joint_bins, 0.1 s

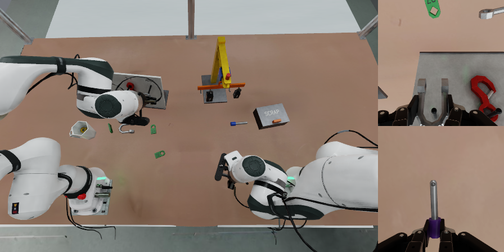R joints -42 -8 136 -164 31 169 -6, 20 -184 14, 0 0 -100, 94 -34 0, 18. L joints -86 -23 44 -156 75 146 84, 370 229 200, 54 -6 -84, 12 99 0, 46. Camera -53 19 935, 36 1 -93, -1 -100 -1

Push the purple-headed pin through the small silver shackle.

142 141 101 126 78 124 164 1 128 128 128 128 128 128 128 21
